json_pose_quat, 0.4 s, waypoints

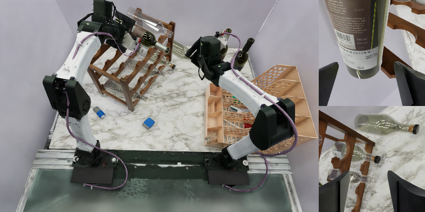R 450 -142 244, 92 2 -39, -22 -81 -55, 61. L 535 196 299, 69 -38 -61, -49 38 -79, 87. Camera -146 20 843, 47 -1 -88, 2 -100 2
{"right": {"position": [0.450, -0.142, 0.244], "rotation": [0.180, -0.795, 0.254, -0.521], "gripper": 0.061}, "left": {"position": [0.535, 0.196, 0.299], "rotation": [0.241, -0.420, 0.793, -0.368], "gripper": 0.087}}

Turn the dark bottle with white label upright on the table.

{"right": {"position": [0.408, -0.049, 0.260], "rotation": [0.344, -0.593, 0.462, -0.563], "gripper": 0.060}, "left": {"rotation": [0.241, -0.420, 0.794, -0.369]}}
